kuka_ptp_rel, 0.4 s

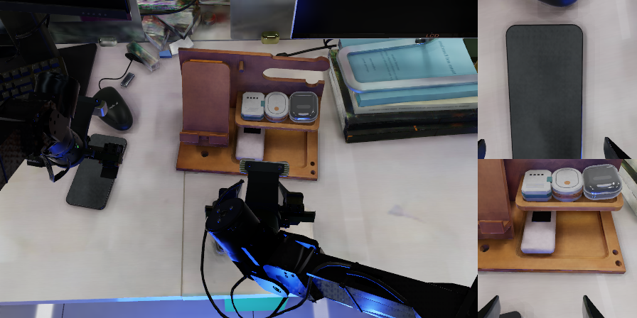R joints 54 95 55 -4 48 36, 349 -64 110, 87 -7 -49, -8 -100 -1, 61. L joints -7 110 86 -49 1 5, 424 247 69, 26 -5 -97, -21 -98 0, 87. Camera -14 -13 854, 49 -2 -87, -3 -100 1

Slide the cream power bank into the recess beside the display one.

R: PTP_REL {A1 9.63, A2 -14.38, A3 -9.72, A4 -11.57, A5 4.79, A6 8.86}
R: GRIP(81.2)
L: GRIP(87.8)
